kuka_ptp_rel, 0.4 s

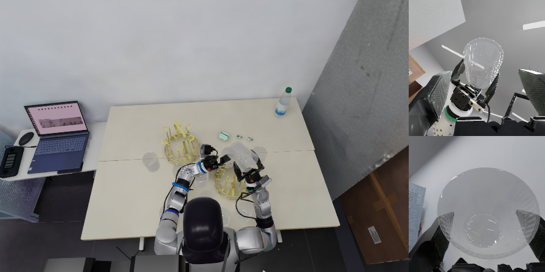R joints -12 -28 -14 -39 52 -4 14, 266 -154 365, 56 37 74, 55 -84 1, 75. L joints -67 4 -17 47 -94 51 -64, 308 -87 308, -6 -64 77, -36 73 58, 81. Camera -129 -6 1128, 55 -1 -83, -6 -100 -3

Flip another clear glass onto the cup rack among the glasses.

R: GRIP(58.4)
L: PTP_REL {A1 -5.13, A2 -2.74, A3 1.90, A4 1.97, A5 -2.76, A6 -0.83, A7 5.50}
L: GRIP(81.8)
